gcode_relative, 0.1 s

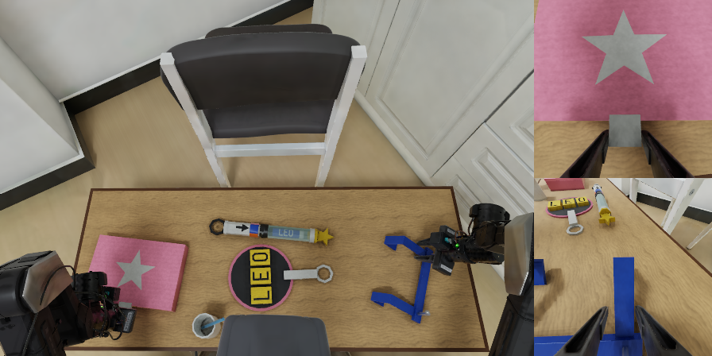R 376 -368 343, 17 50 -85, 94 -33 -1, 35. L 213 369 338, 17 -2 -99, -10 -99 0, 38. Camera 160 -1 1276, 41 3 -91, 2 -100 -2

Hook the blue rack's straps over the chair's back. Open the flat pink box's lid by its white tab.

T1 G91 G1 X0.5 Y-0.2 Z0.0 A0.0 B-0.1 C0.2 S6.4
T2 G91 G1 X-0.3 Y-0.6 Z0.0 A-0.3 B0.0 C0.0 S25.8
